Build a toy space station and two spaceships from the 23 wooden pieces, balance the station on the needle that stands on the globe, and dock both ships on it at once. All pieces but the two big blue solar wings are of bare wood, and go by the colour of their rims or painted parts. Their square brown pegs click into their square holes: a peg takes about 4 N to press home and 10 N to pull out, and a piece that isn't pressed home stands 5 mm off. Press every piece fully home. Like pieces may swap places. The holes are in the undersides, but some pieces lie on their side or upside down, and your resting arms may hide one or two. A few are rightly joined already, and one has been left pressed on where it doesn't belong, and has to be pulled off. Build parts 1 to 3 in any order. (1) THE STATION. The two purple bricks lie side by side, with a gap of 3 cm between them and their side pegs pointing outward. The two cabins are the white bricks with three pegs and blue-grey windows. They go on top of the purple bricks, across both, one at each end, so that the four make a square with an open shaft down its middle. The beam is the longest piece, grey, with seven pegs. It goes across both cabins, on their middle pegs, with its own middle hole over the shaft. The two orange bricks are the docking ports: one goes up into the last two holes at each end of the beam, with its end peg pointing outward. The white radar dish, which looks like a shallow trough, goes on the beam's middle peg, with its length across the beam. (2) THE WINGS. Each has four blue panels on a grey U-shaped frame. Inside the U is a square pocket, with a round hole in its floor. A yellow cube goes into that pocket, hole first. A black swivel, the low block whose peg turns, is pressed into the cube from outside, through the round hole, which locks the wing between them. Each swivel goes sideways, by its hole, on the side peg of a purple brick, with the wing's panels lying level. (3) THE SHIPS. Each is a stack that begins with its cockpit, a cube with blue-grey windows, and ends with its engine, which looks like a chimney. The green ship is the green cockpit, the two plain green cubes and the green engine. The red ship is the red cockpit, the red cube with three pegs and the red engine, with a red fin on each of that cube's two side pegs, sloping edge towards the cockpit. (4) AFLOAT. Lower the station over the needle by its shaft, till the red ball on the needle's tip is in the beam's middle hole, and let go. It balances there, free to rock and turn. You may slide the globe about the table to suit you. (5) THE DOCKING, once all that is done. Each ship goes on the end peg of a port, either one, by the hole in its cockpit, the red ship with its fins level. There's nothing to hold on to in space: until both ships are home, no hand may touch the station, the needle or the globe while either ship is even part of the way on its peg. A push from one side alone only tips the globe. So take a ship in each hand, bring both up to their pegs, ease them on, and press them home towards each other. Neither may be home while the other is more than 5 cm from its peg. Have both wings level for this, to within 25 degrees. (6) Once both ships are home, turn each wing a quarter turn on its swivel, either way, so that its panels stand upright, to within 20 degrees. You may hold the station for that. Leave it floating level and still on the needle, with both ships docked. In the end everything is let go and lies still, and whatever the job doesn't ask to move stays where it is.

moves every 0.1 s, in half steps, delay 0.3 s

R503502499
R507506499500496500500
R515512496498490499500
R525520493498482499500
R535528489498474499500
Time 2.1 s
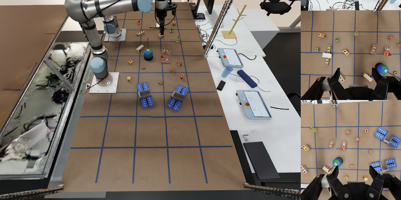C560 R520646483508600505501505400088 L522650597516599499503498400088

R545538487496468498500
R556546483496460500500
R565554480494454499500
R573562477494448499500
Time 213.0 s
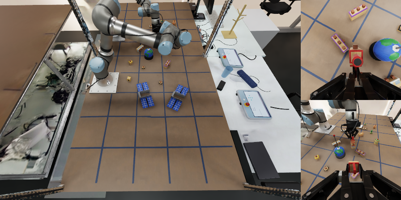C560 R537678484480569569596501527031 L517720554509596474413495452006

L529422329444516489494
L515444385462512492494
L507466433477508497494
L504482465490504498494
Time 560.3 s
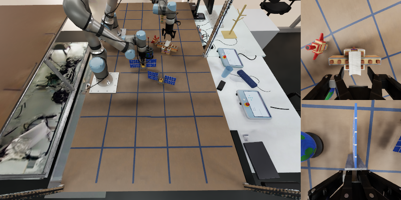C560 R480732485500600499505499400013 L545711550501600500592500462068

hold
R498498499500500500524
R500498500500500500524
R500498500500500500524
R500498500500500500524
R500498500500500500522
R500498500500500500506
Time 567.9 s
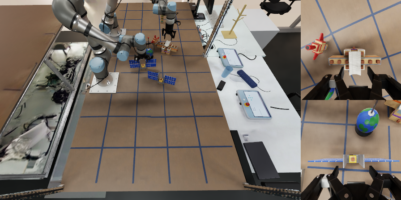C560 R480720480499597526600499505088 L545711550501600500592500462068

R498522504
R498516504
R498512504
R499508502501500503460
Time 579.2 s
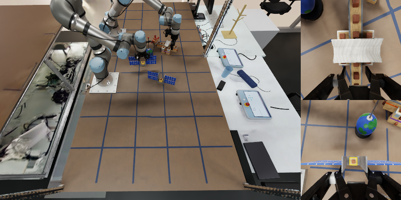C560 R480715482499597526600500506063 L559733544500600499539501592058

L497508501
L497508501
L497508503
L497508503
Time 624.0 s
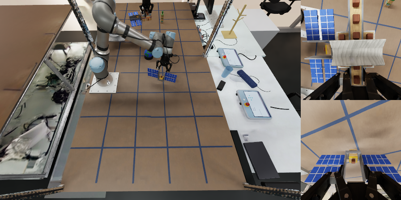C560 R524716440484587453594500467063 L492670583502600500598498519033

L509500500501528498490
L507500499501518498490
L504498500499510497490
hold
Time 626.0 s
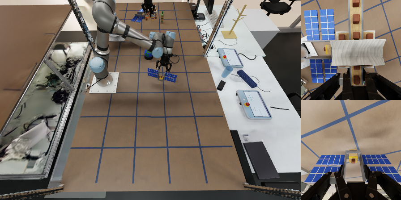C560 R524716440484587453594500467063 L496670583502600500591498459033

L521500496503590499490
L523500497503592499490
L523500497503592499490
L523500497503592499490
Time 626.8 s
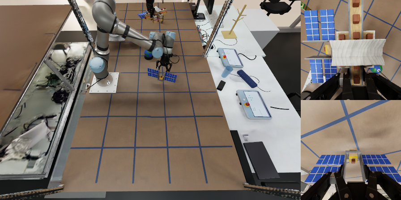C560 R524716440484587453594500467063 L501670583503600499540498408033

L517502496502572501490
L516502498502566501490
L514502497503558499490
L512500498501548498490
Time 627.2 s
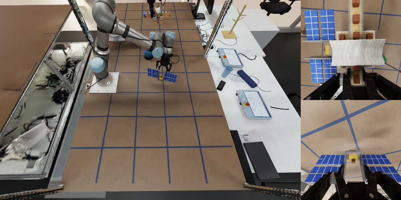C560 R524716440484587453594500467063 L503670582503600499506498400033

L510500498500538500490
L508500497500528500490
L505500498500518500490
L504500500500510500490
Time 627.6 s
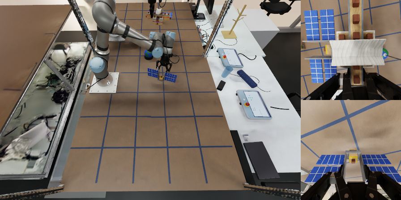C560 R524716440484587453594500467063 L505670582503600499481499402033

hold
hold
hold
hold
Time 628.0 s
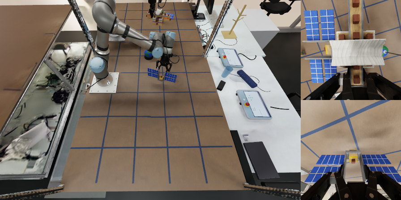C560 R524716440484587453594500467063 L506670582503600498472499404033

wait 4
R501492507503500499490
R503472528512502497490
R506440557526502491490
R507398595543502486490
R506354631558502482490
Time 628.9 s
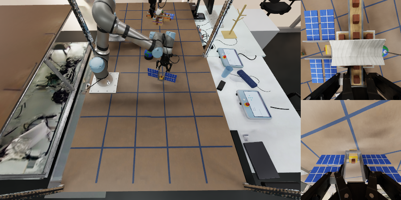C560 R524715440484587453594500467063 L506670582503600498471499404033

R499310663569502478490
R496342634556502481490
R485316649562500479490
R473296658564498478490
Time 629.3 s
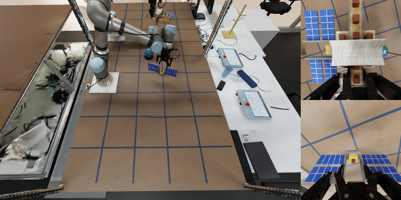C560 R525705450488594467594500466063 L506670582503600498471499404033

R474334626551496483490
R463316635556496483490
R455314629554494482490
R451318623551494483490
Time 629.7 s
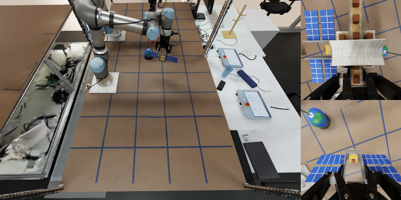C560 R524683468497600493594501465063 L506670582503600498471499404033

R454348600541494485490
R466394568528496490490
R478436541518498495490
R489466521510498498490
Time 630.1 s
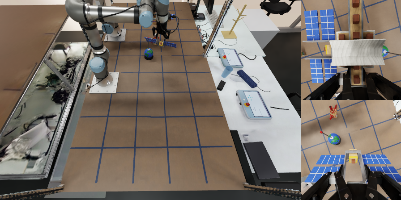C560 R519661483504599515595501468063 L506670582503600498471499404033

R495484511
R498492506
R499496502
hold
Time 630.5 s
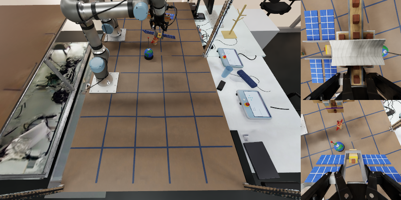C560 R516651490507597524595501469063 L506670582503600498471499404033

hold
hold
hold
R503506503
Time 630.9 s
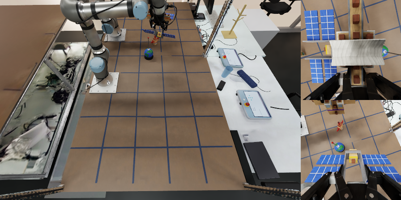C560 R516651490507597525595501469063 L506670582503600498471499404033

R509514515503502497490
R520526530509504493490
R530542552517504490490
R538556573525506487490
R541566592533506484490
R541574607540506483490
R535578620546504481490
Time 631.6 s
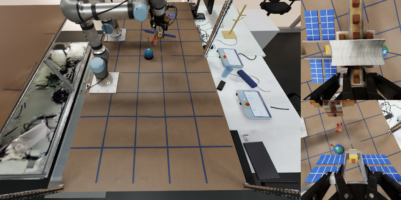C560 R518653493510595528595500468063 L506670582503600498471499404033

R523578628550504480490
R508574632553502479490
R490568633554500482490
R472560630554496482490
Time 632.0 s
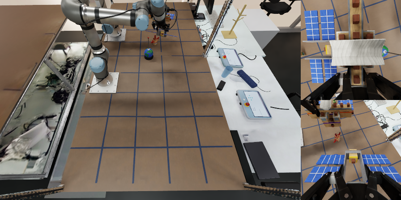C560 R523661505518589543594498466063 L506670582503600498471499404033

R453552623553494484490
R437542614550492485490
R427534601547490488490
R420526588542490490490
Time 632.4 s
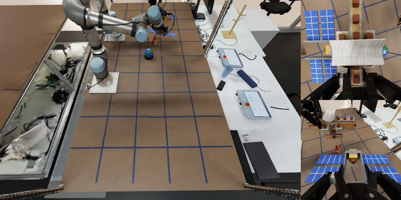C560 R523669521525575561594498465063 L506670582503600498471499404033

R422518573536490492490
R430514557531490494490
R445510541521492496490
R463508525514494497490
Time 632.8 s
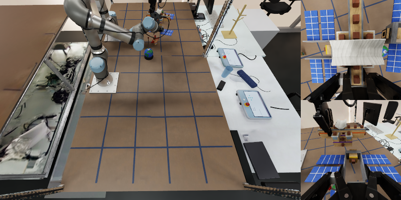C560 R516673534527560575595499468063 L506670582503600498471499404033

R478506516507496499490
R488504508
R493504506
R497504503
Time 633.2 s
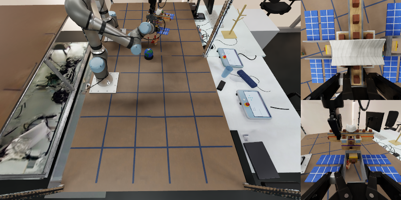C560 R509674539525551582596500471063 L506670582503600498471499404033

R497504503
R497504501
hold
hold
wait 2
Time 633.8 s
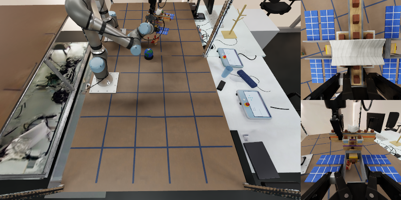C560 R508674540525550583596500472063 L506670582503600498471499404033

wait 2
R502500501
R503500503
R502500505
R503500508
R503500508
R503500508
R503500508
R503500508
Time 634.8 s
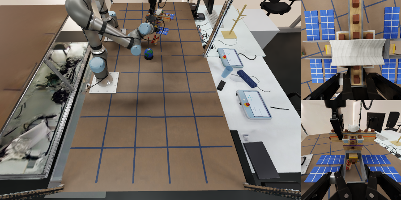C560 R508675541524551583596500472063 L506670582503600498471499404033

R503500508
R503500508
R505500509
R505500509
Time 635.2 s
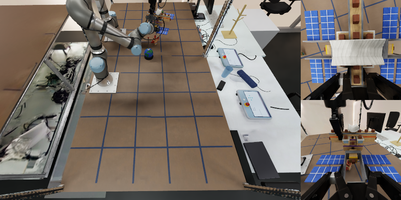C560 R508675542524551583596500472063 L506670582503600498471499404033

R505500509
R503500508
R503500508
R503500508
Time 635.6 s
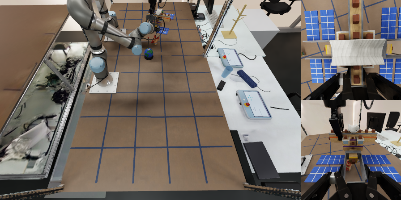C560 R508675543524551583596500472063 L506670582503600498471499404032

R504500506
R504500506
R504500506
R504500506
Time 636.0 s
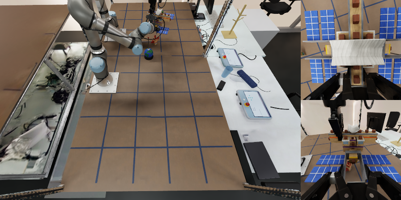C560 R508675544524551583596500472063 L506670582503600498471499404032

R502498505
R503498503
R503498503
R503498503
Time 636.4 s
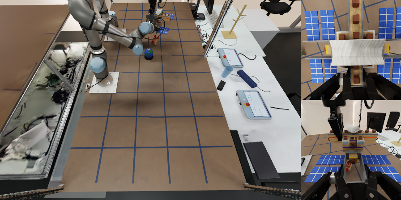C560 R509675544524551583596500472063 L506670582503600498471499404032

R503498503
R503500503
hold
R501500503
hold
R499500502
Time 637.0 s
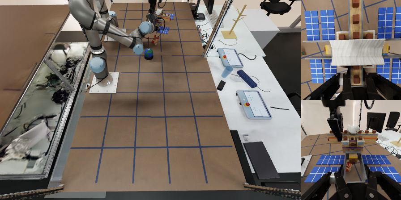C560 R509675545524551583596500472063 L506670582503600498471499404032

R500500500
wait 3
R499500497
R498500495
R498500495
R497500492
R495500491
R496500489
R496500489
R496500489
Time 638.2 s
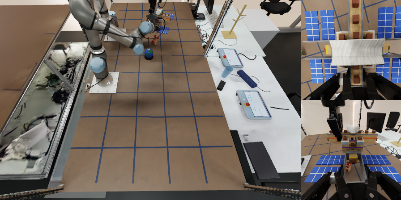C560 R510675545525551583596500472063 L506670582503600498471499404033

R495500491
R496498494
R496498494
R497498497
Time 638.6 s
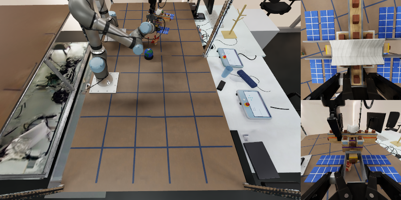C560 R509675544525551583596500472063 L506670582503600498471499404033

R497500497
hold
hold
hold
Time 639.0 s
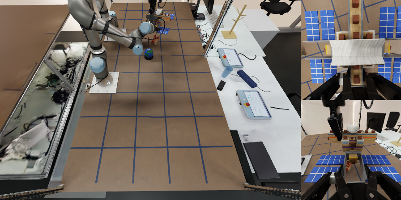C560 R509675544525551583596500472063 L506670582503600498471499404033

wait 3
R501498503
R500498504504500500490
R501498507
R501498507506500501490
R501502507
R501502507
R501502507
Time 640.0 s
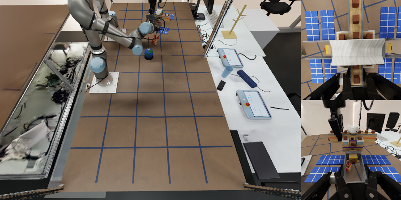C560 R509675544525550583596500472063 L506670582503600498471499404033

R501502507
R502502505
R502502505
R503502503
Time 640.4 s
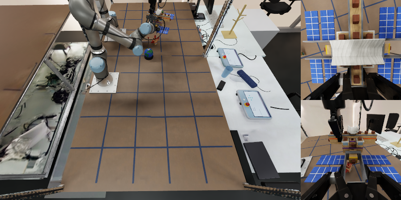C560 R509675544524548584596501472063 L506670582503600498471499404033

R503502503
R503502503
R503500503
hold
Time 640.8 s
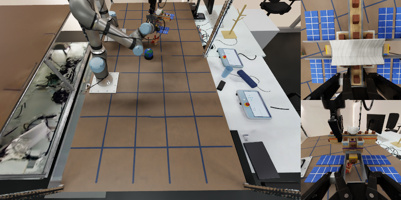C560 R509675545524548584596501472063 L506670582503600498471499404033

R501500503
hold
hold
hold
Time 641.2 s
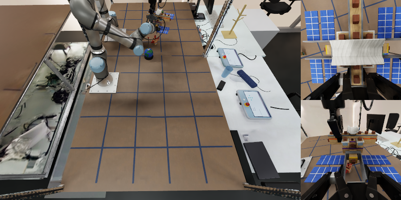C560 R509675546524548584596501472063 L506670582503600498471499404033

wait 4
R500500500
R501500503
hold
R502500505
R502500505
R502500505
R502500505
R502500505
R502500505
R502500505
R502500505
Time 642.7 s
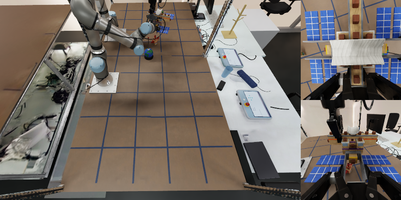C560 R510675546524548584596501472063 L506670582503600498471499404033

R502500505
R502500505
R502500505
R501500503
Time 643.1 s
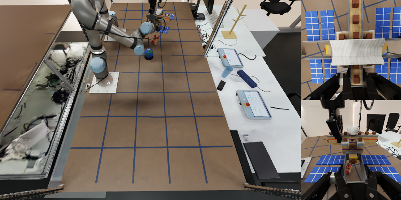C560 R510675547524548584596501472063 L506670582503600498471499404033

R501500503
R501500503
hold
R503500503
R501500503
R501500503
R501500503
hold
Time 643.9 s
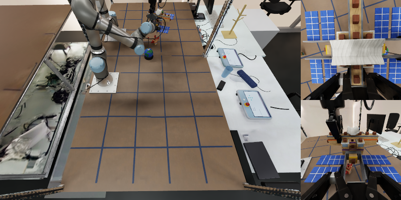C560 R510675548524548584596501472063 L506670582503600498471499404033

R501500503
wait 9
R499498502500500500523
R499498502500500500523
R499498502500500500523
R500498500500500500523
R500498500500500500523
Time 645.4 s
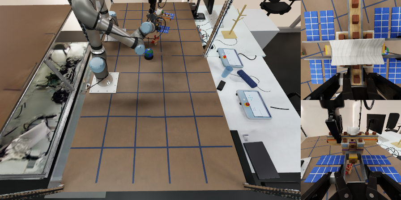C560 R510675548524548584596501472063 L506670582503600499471499404033

R498500499500500500509
hold
hold
hold
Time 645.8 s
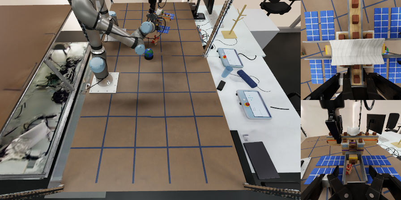C560 R510675548524548584596501472086 L506670582503600498471499404032

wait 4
R499496493
R497492486
R495488481
R494486478
R494486478
R494488478
R495488481
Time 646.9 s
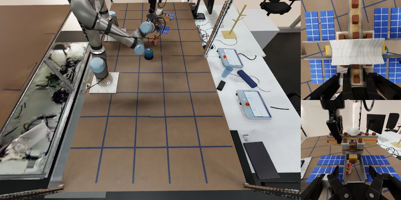C560 R510674547524548584596501472086 L506670582503600498471499404032

R495490482
R496490483
R496492485
R497492488
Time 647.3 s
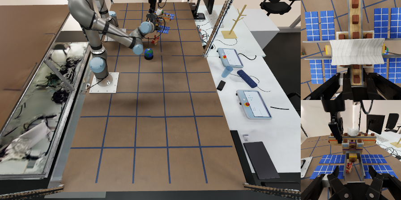C560 R509673544525548584596501472086 L506670582503600498471499404032

R497494488
R496494489
R498494490
R497494492
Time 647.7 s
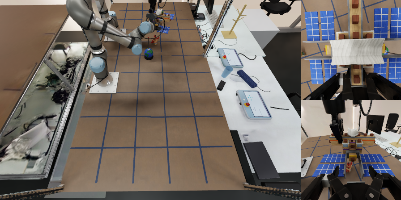C560 R509671542525548584596501472086 L506670582503600498471499404032

R499496493
R499496493
R499496493
R499496493
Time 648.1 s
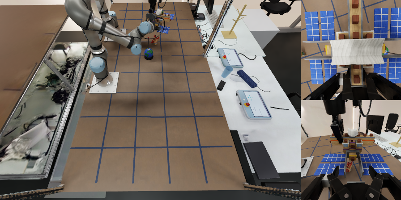C560 R508671541525548584596501472086 L506670582503600498471499404032

R499496493
R499496493
R499496493
R499496493
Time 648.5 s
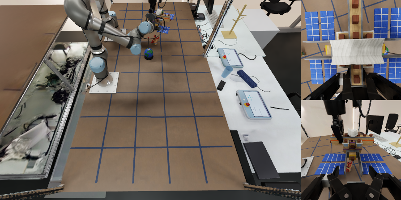C560 R508670540525548584596501472086 L506670582503600498471499404032

R498496495
R498496495
R499498497
hold
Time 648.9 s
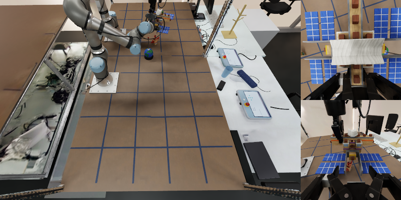C560 R508670539525548584596501472086 L506670582503600498471499404032

hold
hold
R500474500
R500450500
